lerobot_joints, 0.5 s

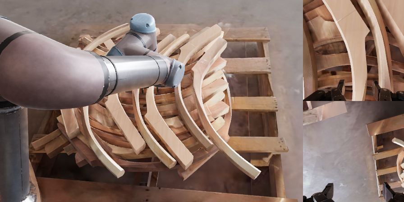R joints 45 -127 110 -94 -71 -42, 372 -362 642, 47 0 -88, -2 100 -2, 87. L joints 80 -62 103 -130 -90 -32, 609 337 245, 0 0 -100, -40 92 0, 53. Camera 6 13 1077, 53 28 -80, 39 -92 -7
{"right_j1.pos": 45.5, "right_j2.pos": -126.6, "right_j3.pos": 110.0, "right_j4.pos": -93.8, "right_j5.pos": -71.1, "right_j6.pos": -42.0, "right_grip.pos": 99, "left_j1.pos": 80.2, "left_j2.pos": -62.2, "left_j3.pos": 102.6, "left_j4.pos": -129.7, "left_j5.pos": -90.3, "left_j6.pos": -32.2, "left_grip.pos": 60}

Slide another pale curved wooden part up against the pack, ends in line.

{"right_j1.pos": 45.5, "right_j2.pos": -126.6, "right_j3.pos": 110.0, "right_j4.pos": -93.8, "right_j5.pos": -71.1, "right_j6.pos": -42.0, "right_grip.pos": 99, "left_j1.pos": 80.2, "left_j2.pos": -62.8, "left_j3.pos": 102.5, "left_j4.pos": -129.0, "left_j5.pos": -90.3, "left_j6.pos": -32.2, "left_grip.pos": 60}
